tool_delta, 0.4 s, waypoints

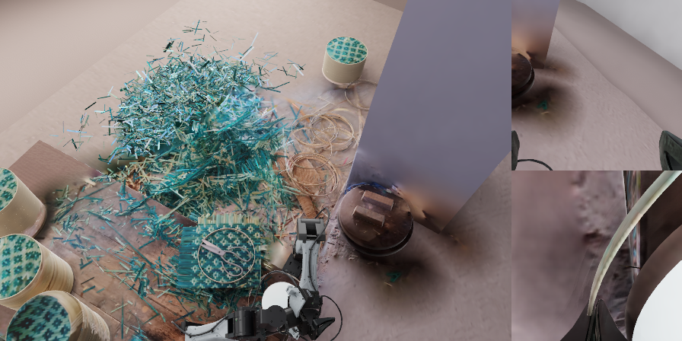R 193 1644 365, 6 100 -3, -82 6 58, 3. L 196 1206 301, 93 15 32, 36 -40 -85, 98. Camera 1751, 0 84 54, 100 0 0

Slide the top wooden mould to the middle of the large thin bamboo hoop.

R501519499501500500497 L500500500500501500501
